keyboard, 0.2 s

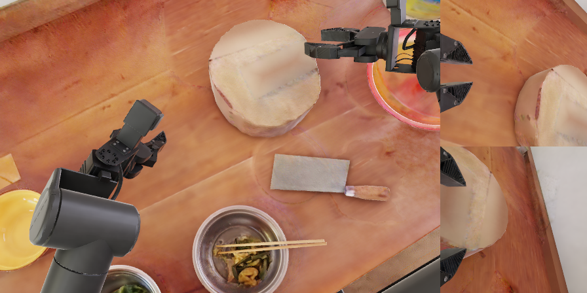R 221 737 530, -78 48 40, 60 39 69, 82. L -143 736 295, 21 76 62, 81 22 -55, 26. Camera 893, 0 94 34, 100 0 0

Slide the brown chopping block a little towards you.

R> a7 r2 w16 k1 e1 L> d7 f4 w4 k1 e1 j1 x4
